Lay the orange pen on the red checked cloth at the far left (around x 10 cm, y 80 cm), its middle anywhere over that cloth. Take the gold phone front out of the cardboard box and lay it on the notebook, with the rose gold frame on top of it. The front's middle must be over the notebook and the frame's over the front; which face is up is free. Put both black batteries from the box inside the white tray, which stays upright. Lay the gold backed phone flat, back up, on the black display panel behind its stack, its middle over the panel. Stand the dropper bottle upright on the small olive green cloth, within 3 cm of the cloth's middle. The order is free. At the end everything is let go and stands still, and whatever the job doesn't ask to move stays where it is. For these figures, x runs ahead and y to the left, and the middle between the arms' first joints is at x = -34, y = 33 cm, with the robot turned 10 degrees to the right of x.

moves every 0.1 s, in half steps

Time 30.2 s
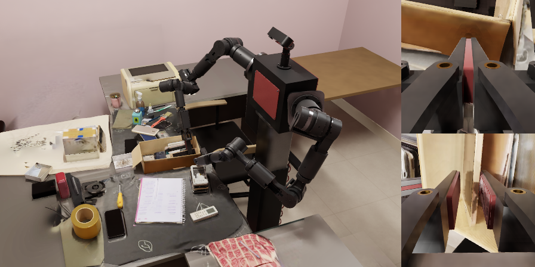C534 R487801652517586453470550581019e489760763 L495803638462562568588500548000e596774539

R499504502
R500502500500500500482
R498500499500500500482
R498500499500500500491
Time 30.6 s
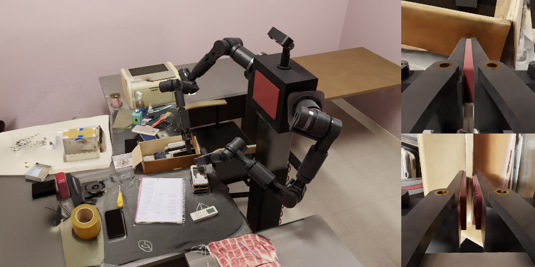C534 R487800651517586452471551581005e489759764 L495803638462562568588500548000e596774539

hold
hold
hold
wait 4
R493478508
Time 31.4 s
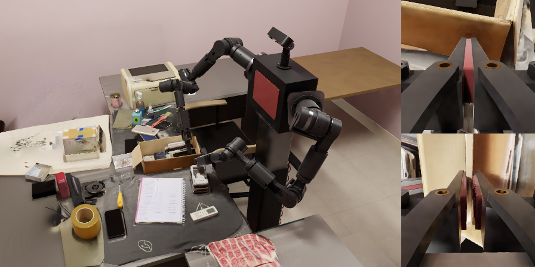C534 R487800652518586452470551581005e488759764 L495803638462562568588501548000e596774539

R485456518
R476426519
R473404516
R471396504
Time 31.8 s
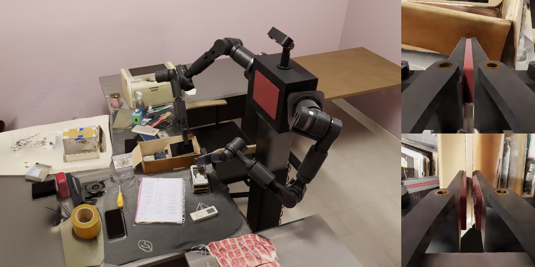C534 R483788656517587453470550581005e482754763 L495803638462562568588501548000e596774539

R472400496
R477418470488514498496
R480434448480528497496
R485448435476532496496
